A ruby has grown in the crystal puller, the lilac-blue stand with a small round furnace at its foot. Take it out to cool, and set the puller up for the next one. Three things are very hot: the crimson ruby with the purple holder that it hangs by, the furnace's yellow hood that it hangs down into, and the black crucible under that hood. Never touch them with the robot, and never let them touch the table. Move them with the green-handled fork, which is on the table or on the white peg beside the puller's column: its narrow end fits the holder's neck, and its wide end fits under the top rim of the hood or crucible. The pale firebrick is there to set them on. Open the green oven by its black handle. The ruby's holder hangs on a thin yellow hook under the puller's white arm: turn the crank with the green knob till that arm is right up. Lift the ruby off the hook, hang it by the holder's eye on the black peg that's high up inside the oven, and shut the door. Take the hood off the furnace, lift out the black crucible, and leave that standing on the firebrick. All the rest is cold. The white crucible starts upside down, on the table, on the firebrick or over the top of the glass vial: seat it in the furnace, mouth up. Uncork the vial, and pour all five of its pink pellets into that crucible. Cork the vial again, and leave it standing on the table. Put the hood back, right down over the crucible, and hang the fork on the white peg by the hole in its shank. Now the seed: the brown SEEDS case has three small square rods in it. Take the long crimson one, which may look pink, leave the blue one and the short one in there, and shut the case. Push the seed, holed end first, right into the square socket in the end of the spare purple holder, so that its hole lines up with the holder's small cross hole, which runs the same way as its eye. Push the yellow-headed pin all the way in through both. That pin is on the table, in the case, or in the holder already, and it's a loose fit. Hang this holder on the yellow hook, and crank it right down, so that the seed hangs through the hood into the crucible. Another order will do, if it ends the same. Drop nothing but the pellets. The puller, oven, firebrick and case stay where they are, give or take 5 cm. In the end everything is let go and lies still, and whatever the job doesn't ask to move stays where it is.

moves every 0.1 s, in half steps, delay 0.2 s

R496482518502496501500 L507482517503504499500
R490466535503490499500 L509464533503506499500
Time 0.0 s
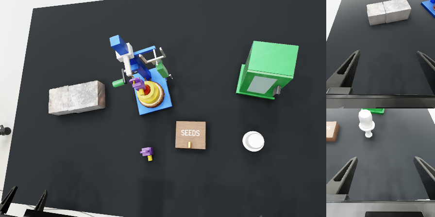C573 R535642211510544589600496491094 L368638221506542590599506491094

R481448557504484501500 L517448557503510497500
R477440570505480504500 L525440573504514495500
R472442583505478504500 L529444583504514495500
R468448588505478504500 L532448588506514494500
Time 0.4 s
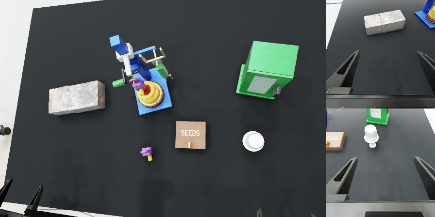C573 R533633219504539592600497496094 L371629228512538592599505486094

R471462579504484501500 L522466580503506497500
R473472569504486501500 L522482568499506497500
R471478557504486501500 L527490554497508497500
R470486549502486501500 L526492546499508497500
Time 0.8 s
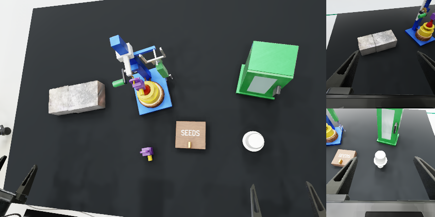C573 R529622234493533594600499507094 L376618244521531593597502478094

R477492539500490500500 L519496537501506498500
R478496530500490500500 L514498531
R482496525500492500500 L508500524500502500500
R488500517 L509498516
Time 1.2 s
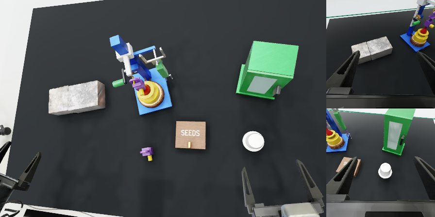C573 R525618243487531594599500514094 L381616251526530592596500473094

R488500515 L499502515
R489498513502496501500 L502500513
R486498514502494501500 L504498512500500500500
R489500513 L506498513
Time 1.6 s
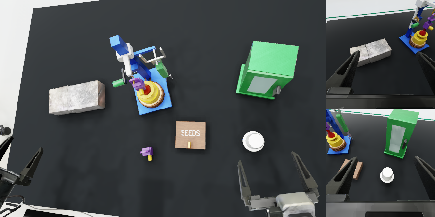C573 R523618247485530594599500516094 L382615254528530591596500471094

R491502512498496499500 L502498511
R490498509500494500500 L501500509500500500500
R494500511 L501500509
R495500507 L497502508
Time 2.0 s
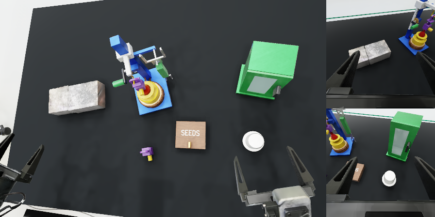C573 R521617249482529594598501518094 L383615256529530591595500470094

R497502503 L498502506
L497502503
L497502503
L497502503
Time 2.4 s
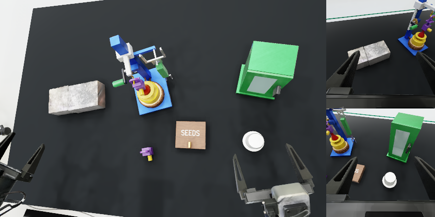C573 R521617250482529594598501519094 L384615256530529591595500469094

L497500503
hold
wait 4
R504532499487506500476 L517514517503512499460
R509562499473514499476 L535526532503526497460
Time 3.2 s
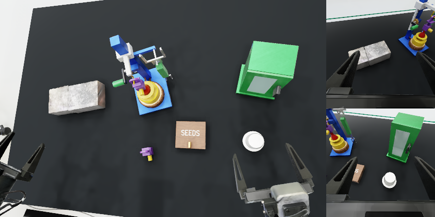C573 R521617250482529594598501519094 L383615257529529591595500470094

R509594499461518496487 L550550554499536496461
R506604500456516497500 L561562571499544496480
R507600498457516495500 L566572581499550496492
R511590500462518495500 L570580583499552496500
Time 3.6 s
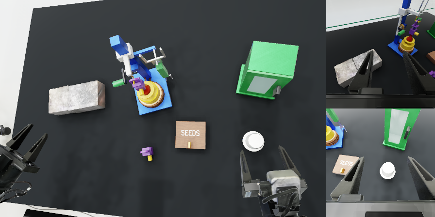C573 R523629250491546588600502509071 L393616264550521584586499449044

R506570500469512497500 L570578583499550496500
R506558500475510497500 L573576580500552494500
R508540501484508496500 L570566572500548494500
R506528500488506498500 L565564568500544494500
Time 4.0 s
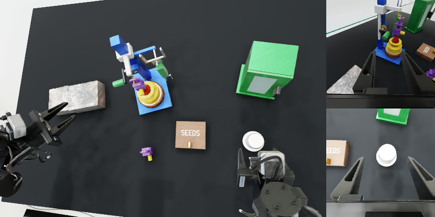C573 R524645250500566575600501499071 L407627278579516560561499420040

R504514499494504500500 L557552555500538494500
R504506499 L549546547499532496500
R504502499 L539534533499524497500
R504502499 L531526526501518498500
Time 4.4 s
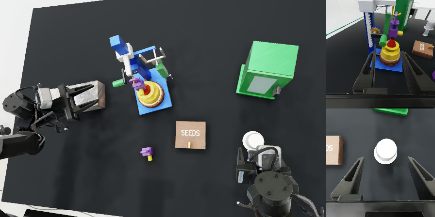C573 R524649250503571571600500496071 L419636290593511534535499406040

R503502499 L521516514501512498500
R503502499 L514510509499508497500
L508504501
L504502499
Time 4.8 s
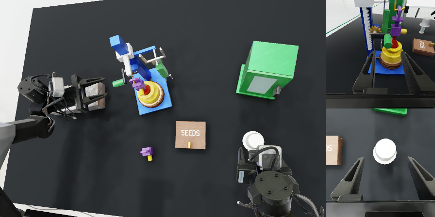C573 R525650250503571571600500495071 L424640295597510524524500403040

L503500497
L503500497
L503500497
L503500497
L503500497
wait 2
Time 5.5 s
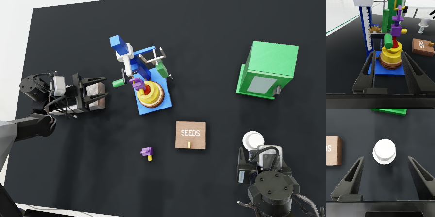C573 R525650250504571571600500495071 L424640295597509523523499403040

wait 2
L510500502
L521502506
L528500506
L528502506
L524502504
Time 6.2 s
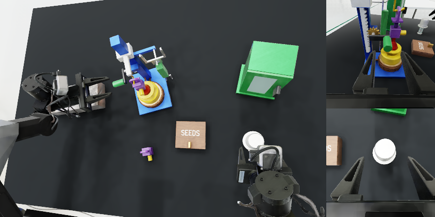C573 R525650250504571571600500495071 L427640296597509522522499403040

L516502504
L511500504
L513500505
L516500504
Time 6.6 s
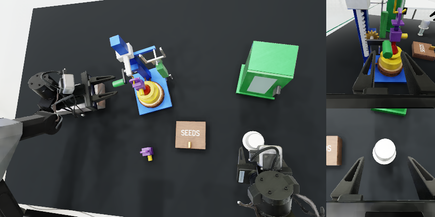C573 R525650250504571571600500495071 L431640296597509522522499402040

L514502503
L509502503
L508502503
L504500501
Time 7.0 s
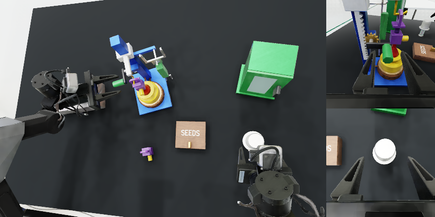C573 R525650250504571571600500495071 L434640297597509522522499402040

hold
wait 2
L499500502502500501494
L499500502502500501494
L499500502502500501487
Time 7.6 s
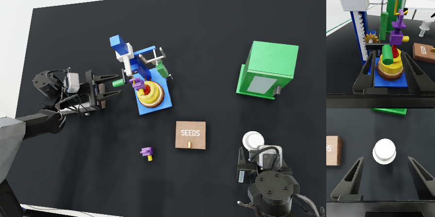C573 R525650250504571571600500495071 L434640297597509522522499402039

L500500500500500500487
L500500500500500500487
L500500500502500501487
L500500500500500500489
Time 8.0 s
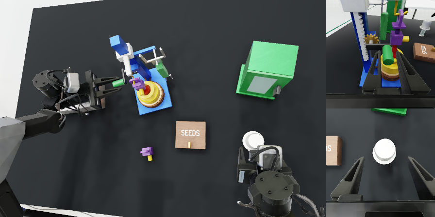C573 R525650250504571571600500495071 L434640297597509522522500402022

L500500500500500500491
L500500500500500500494
L500500500500500500494
L500500500500500500504
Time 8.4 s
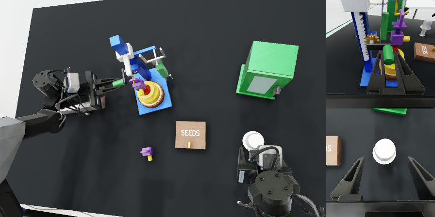C573 R525650250504571571600500495071 L434640297597509522522500403016

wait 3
L497528501
L496556501
L495560507
L498554510493498502500
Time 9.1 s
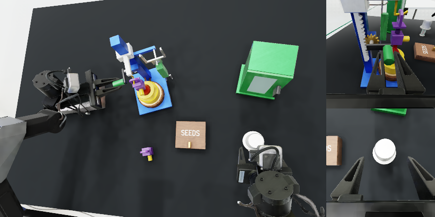C573 R525650250504571571600500495071 L434641297597508522521502402016

L497538514493500502500
L495532515493500502500
L493524519493500502500
L494518521493500502500
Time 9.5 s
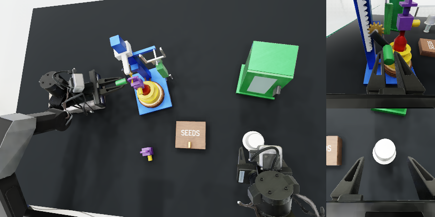C573 R525650250504571571600500495071 L434646300597507522522503403016

L493510525493500502500
L492502527
L492490527
L492480529
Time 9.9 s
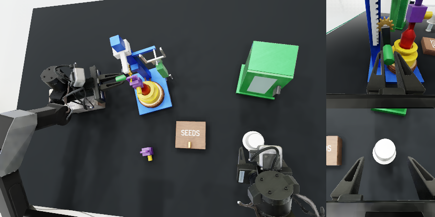C573 R525650250504571571600500495071 L433648304597509522522500402016

L492466529
L492454527507498498500
L494448523507498498500
L494440521509500499500
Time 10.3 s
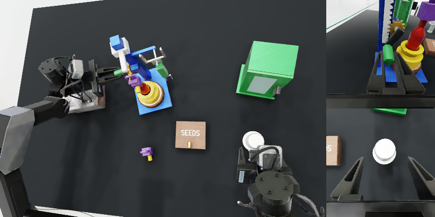C573 R525650250504571571600500495071 L432647308597511521522496403016

L494436517510500497500
L496432511511500498500
L499438502510500497500
L501440496510500497500
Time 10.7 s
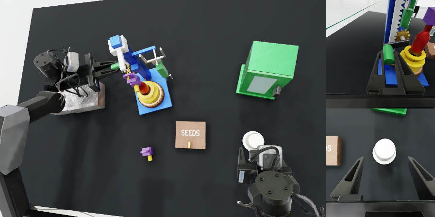C573 R525650250504571571600500495071 L431642311597511522523495403016

L503450491509500499500
L504454489509500499500
L502462490507500498500
L501466492509500499500
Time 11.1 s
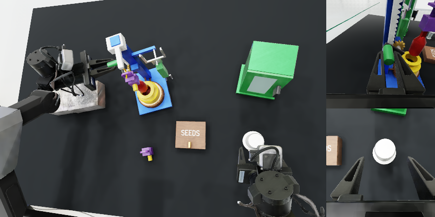C573 R525650250504571571600500495071 L431637311597510522523496403016

L502472494509502499500
L502478494508502496500
L501484496506502496500
L503488497505504498500
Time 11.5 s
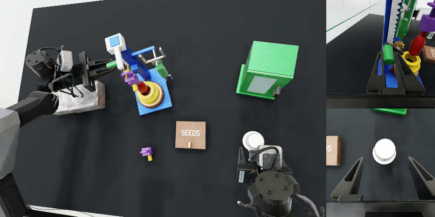C573 R525650250504571571600500495071 L431636310597511523524497403016

L501494496505504498500
L501498498
L501500498
hold
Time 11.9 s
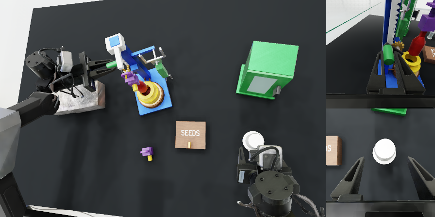C573 R525650250504571571600500495071 L431636310597510523524498403016

L501496498
L501496498
L501496498
L501496498
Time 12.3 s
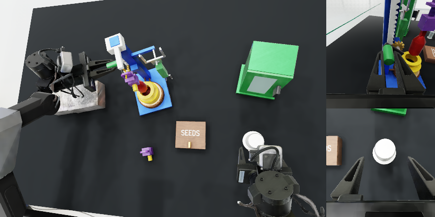C573 R525650250504571571600500495071 L431636310597510523523499403016

L501496498
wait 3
R498508506
R498516512501498498500
R500524517
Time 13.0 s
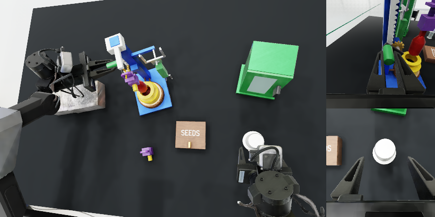C573 R525649250504570571600500495071 L431636310597509523523499403016

R502526513
R502522511
R502516507
R502514507
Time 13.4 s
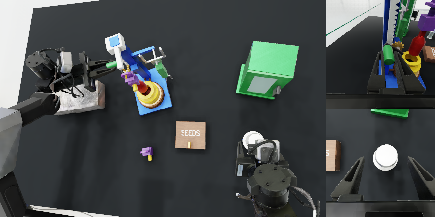C573 R525652254503570572600500495071 L431636310597509523523499403016

R501514509
R501514509
R500512506
R501508504
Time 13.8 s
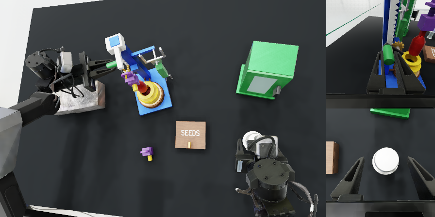C573 R525655256504570571600500495071 L431636310597509523523499403016

R501506504
R501504504
hold
hold
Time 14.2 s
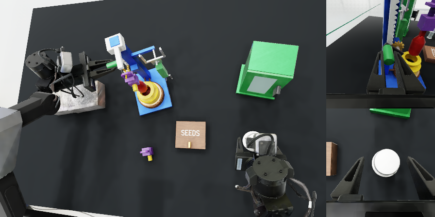C573 R525656256504570571600500495071 L431636310597509523523499403016

hold
R500500500500500500460
R500500500500502500460
R500500500500502500460
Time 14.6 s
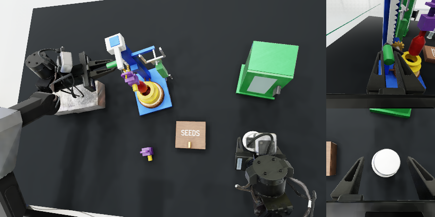C573 R525656256504570571600500495063 L431636310597509523523499403016

R498500499498500499460
R500500500498500499460
R500500500500500500460
hold
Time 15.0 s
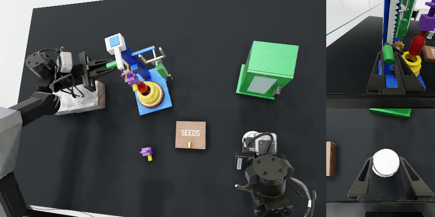C573 R525656257504571571600499495042 L431636310597509523523499403016

hold
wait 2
R500488500 L500500500500500500540
R498476499 L500500500500500500540
R497464501 L494498506501494503540
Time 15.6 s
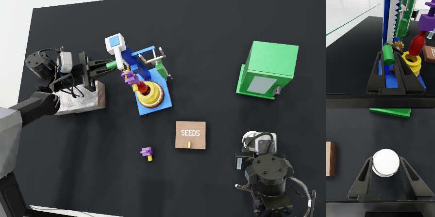C573 R525656256504571570600499495042 L431636309597509521521499402022

R498452506 L487494506501494503533
R500446506506502502490 L474492501502496501520
R498444506 L460498498500496500507
R483442505500498511490 L460490481508496501500
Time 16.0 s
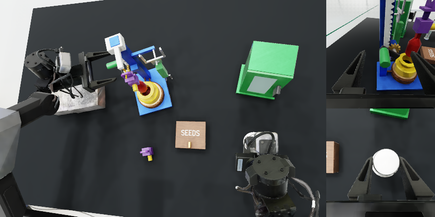C573 R525651256505572569600498495042 L431634308598508520520500402077

R471442504497496520490 L470476466519498500500
R443442505489496536490 L497452439535504498500
R420444505482494551490 L515438424544506497500
R406444506479490558490 L528432410549506494500
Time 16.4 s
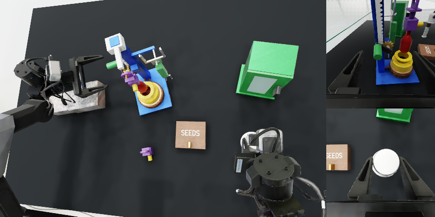C573 R521642255497575566599509495042 L426631303598505520519509402081

R404448506476492561490 L532432405551508493500
R402452505474492561490 L535440402551508493500
R402452505474490561490 L536444400551510493500
R401452504474490561490 L536452400550510492500
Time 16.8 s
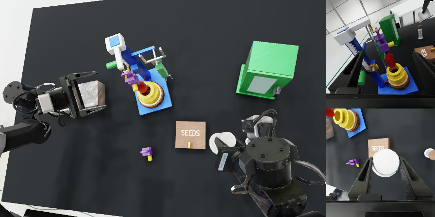C573 R502632256461576552587549494042 L431620285599495513514543411081

R402452505474492561490 L535458404548510492500
R401454502474492561490 L531470414541508493500
R404458501474492561490 L528478423536506496500
R406460500477490558490 L522484440529506498500
